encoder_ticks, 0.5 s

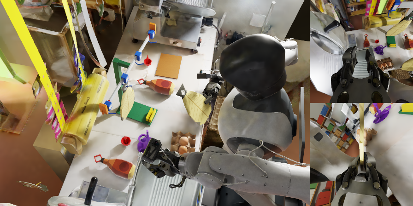R joints 26 36 -47 -139 11 -41 38, 200 -156 100, 25 95 -20, 69 -32 -65, 9. L joints 41 70 -70 -125 -64 -12 -36, 352 343 409, 81 -10 -58, -12 -99 0, 23. Camera 239 700 1335, 14 -53 -84, -97 -26 1
2347,2463,1511,471,2171,1581,2481,9,2511,2849,1256,628,1320,1908,1641,23

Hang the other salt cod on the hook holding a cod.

2392,2265,1621,478,2163,1566,2468,0,2511,2849,1256,628,1320,1908,1641,24
